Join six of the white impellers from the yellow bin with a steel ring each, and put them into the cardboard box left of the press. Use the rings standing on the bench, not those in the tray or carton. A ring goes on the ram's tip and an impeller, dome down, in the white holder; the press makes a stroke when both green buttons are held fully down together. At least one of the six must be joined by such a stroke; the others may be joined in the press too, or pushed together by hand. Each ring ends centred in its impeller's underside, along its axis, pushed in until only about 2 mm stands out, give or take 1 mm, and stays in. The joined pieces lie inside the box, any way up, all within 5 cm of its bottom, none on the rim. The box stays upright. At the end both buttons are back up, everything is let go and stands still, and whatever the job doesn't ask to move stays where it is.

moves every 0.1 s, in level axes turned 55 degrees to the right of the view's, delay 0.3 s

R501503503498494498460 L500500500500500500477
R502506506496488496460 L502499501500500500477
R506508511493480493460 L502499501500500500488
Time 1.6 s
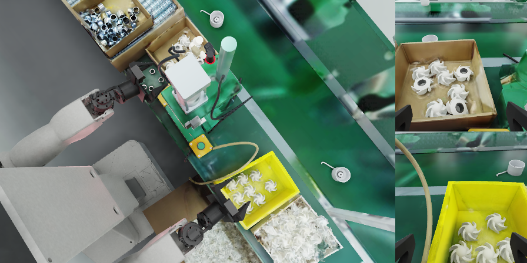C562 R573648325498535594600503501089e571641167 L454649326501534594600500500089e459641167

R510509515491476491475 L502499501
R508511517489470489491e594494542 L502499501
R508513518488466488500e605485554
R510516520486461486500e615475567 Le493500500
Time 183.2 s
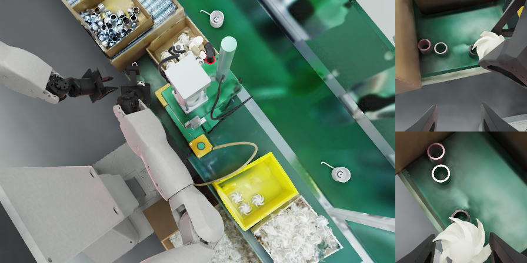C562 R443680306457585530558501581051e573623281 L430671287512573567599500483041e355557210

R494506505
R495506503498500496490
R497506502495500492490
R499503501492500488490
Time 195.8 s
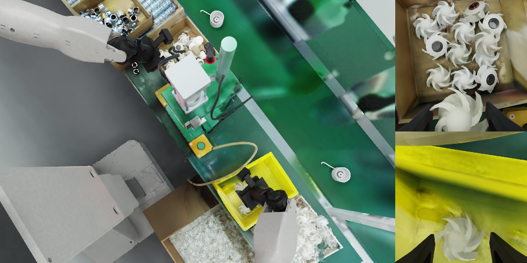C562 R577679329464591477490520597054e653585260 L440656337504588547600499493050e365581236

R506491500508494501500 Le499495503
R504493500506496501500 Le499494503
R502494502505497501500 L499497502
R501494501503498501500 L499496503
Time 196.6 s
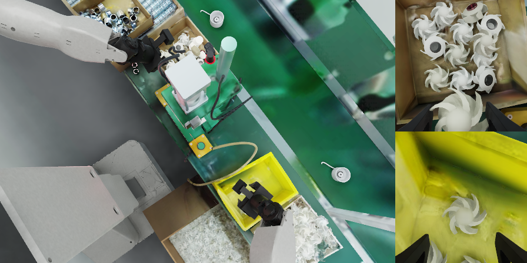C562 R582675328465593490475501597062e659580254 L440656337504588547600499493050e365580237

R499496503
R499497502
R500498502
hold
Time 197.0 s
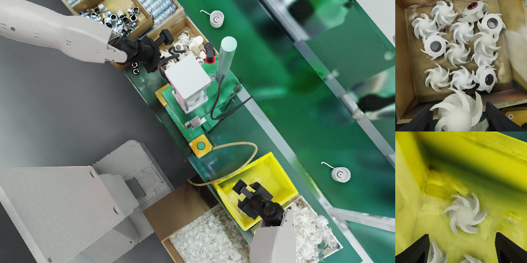C562 R582675328465593490475501597062e659579254 L440656337504588547600499493050e365580237

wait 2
R494510498 L497503511500499500490
R488519497 L494506523501497500490
R487523496 L489510542501494501490
R486525493 L491513552501493500490
R492520495 L491515559502493499490
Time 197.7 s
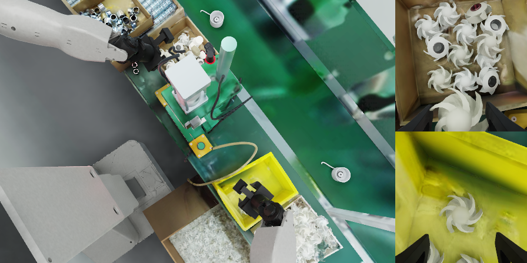C562 R581675329465593492475499597062e659580254 L438657339503588547600500495050e365581238

R497514498 L489513562502492499490
R499510499 L490518551502494500490
R500509498 L495522540502496500490
R500507498500500500460 L501528520
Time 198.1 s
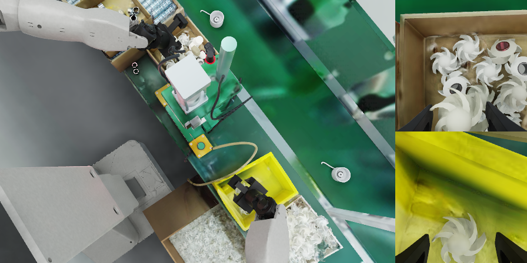C562 R577682328465593491475499597062e656583256 L432663358497587548600500505050e372588247

R500504498500500500460 L503531508
R499503498500499500460 L503528500e511516500
R499503498500500500460 L503522498e508514499
R499503498500500500460 L504515497
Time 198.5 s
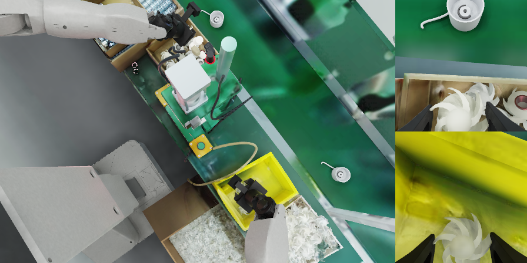C562 R577684328465593492475499597051e656584256 L428670373494586551599500511050e379594255

R499503498 L503508499
R500486499 L502504500499500499514
R502470500 L502503500499500499511
R501459501500508502490 L501501500500500500510
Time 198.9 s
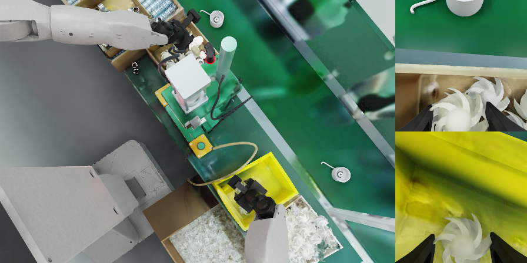C562 R577684328465593492475499597051e656584256 L429678372494586550599501511050e381598255

R504455508501516504490 L502501499
R504459506501524506490 L501486499
R503465502501528507490 L499471499
R502473499500524507490 L502461492
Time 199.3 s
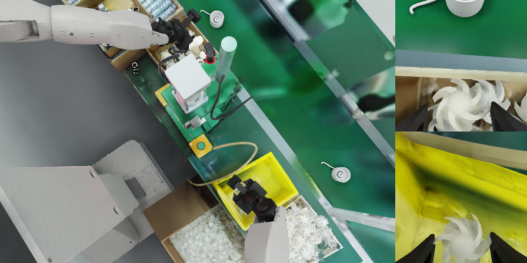C562 R576675327462592493481499598051e659581253 L429679372494586550599500511059e381598255

R503480495499519505490 L498455488
R502486497499514503490 L504472466500502500500
R499489497499509503490 L510490449500504500500
R499492499500505502490 L513500436499504501500
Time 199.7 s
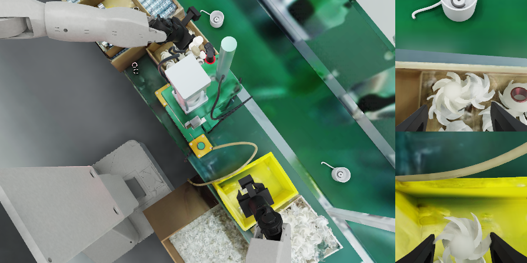C562 R577661330454588511517497599051e664576245 L431669370495587550599499511059e378595253

R501495499500504501490 L513506428497504501500
R501497499 L513501430499505501500
R502498500 L509497433501505502500
R500498500 L497501434504507507475e481478460
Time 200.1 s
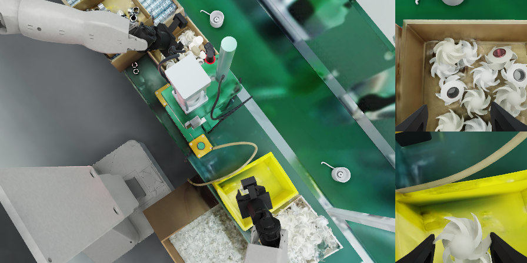C562 R576658330453587516528498596051e666574242 L435661353497586551600499506059e370588243

R500497501 L490506433507510511475e482475458
R500498500 L481513430509513515486e483471457
L476514428510514517500e483466458
L477515442507511514500e488472469
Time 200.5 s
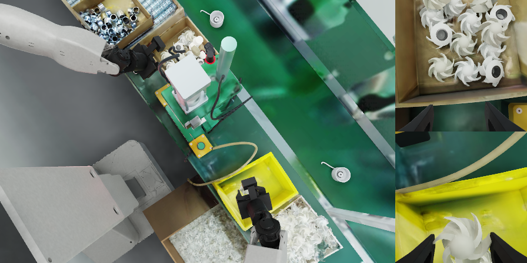C562 R577657330453587517530498595051e666574241 L438660329498583555600504498040e363580230

L482514458505508510500
L492515481502504505500
L500517497
L504514504
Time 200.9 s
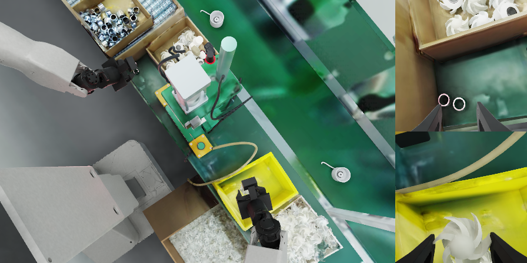C562 R577657330453587517530498595051e666574241 L430665307491575566596525484033e358571218

L503513503
L503509501
L501507501
L502504500
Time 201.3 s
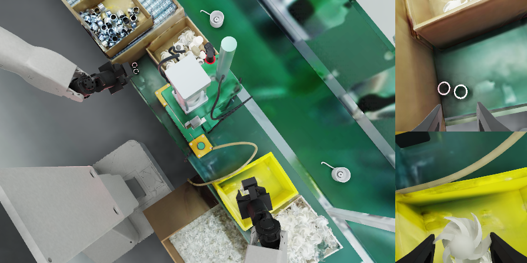C562 R577657330453587517530498595051e666574241 L429670305491574567594528483033e359572217

L502502500
hold
hold
L499503503500495498507
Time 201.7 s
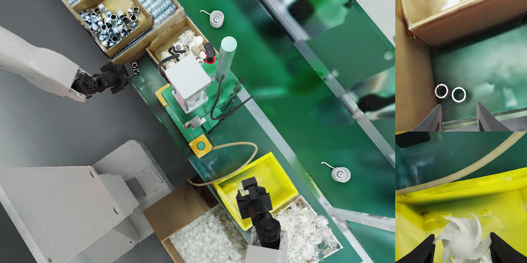C562 R577657330453587517530498595051e666574241 L429672306491573567594528483033e359574217

L496506507500489496507
L495511509500483493500
L496511513501480492500
L497512511500483493500
L498513508500487494500
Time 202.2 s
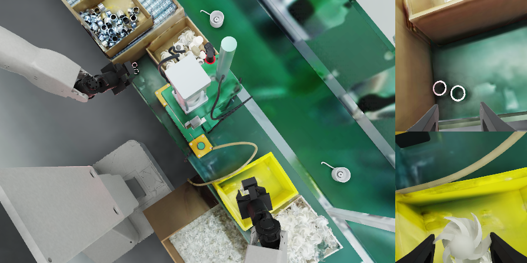C562 R577657330453587517530498595051e666574241 L428675307487574566597523492039e360576218

L498515504500492497500
L497516503500496499500
L499514501
L499512500e504510496
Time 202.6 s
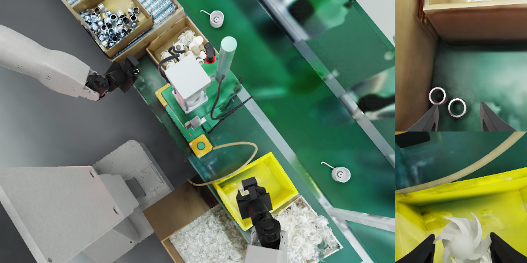C562 R577657330453587517530498595051e666574241 L427679311481575563598514513039e363583220

L499508500e503508495
L500509497
L501506496499500500461
L500504498499500500461
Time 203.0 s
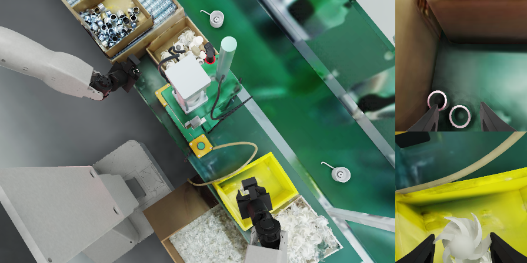C562 R577657330453587517530498595051e666574241 L425683312479575563598514517039e364587220

L502505496498500499475
L503506494
L501502497
hold
